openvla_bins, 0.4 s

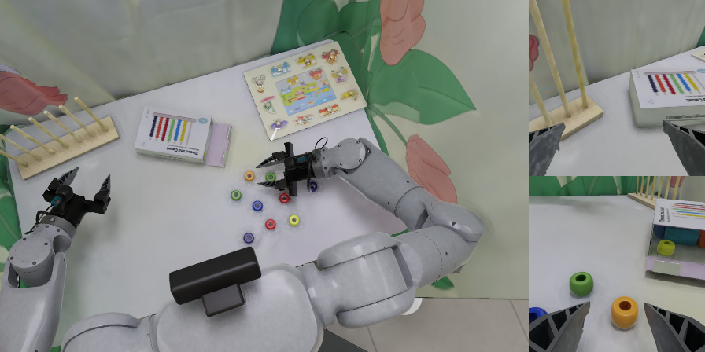R -10 -2 1186, -92 15 37, -6 -97 24, 41. L -412 0 1083, 18 -72 67, 98 20 -5, 78. Camera 1195, 0 -25 -97

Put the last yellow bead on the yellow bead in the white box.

181 184 115 128 128 133 136 128 128 128 128 128 128 255
